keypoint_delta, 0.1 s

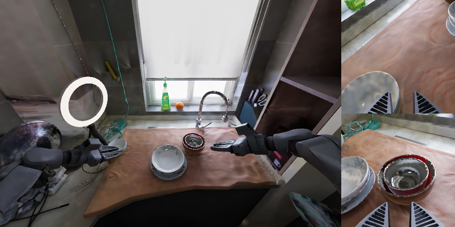R 237 524 469, -63 61 48, 70 16 70, 28. L -311 581 486, 50 60 63, 62 26 -74, 30. Base. Camera 650, 0 55 84, 100 0 0

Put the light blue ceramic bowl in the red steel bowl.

R500500500497499497504501503 L509509512493498508506503492 B500500500
